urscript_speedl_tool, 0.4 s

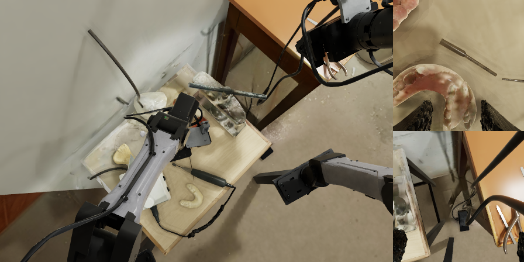R 252 462 286, -22 87 44, 88 -2 47, 94. L -55 762 106, 0 100 0, 28 0 -96, 43. Camera 775, 0 98 20, 100 0 0

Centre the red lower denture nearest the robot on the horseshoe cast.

speedl(in_tool([0.000, 0.000, 0.000, 0.00, 0.00, 0.00]), a=5) # right
rq_move(0) # right
speedl(in_tool([0.000, -0.001, 0.000, 0.00, 0.00, 0.00]), a=5) # left
rq_move(165) # left
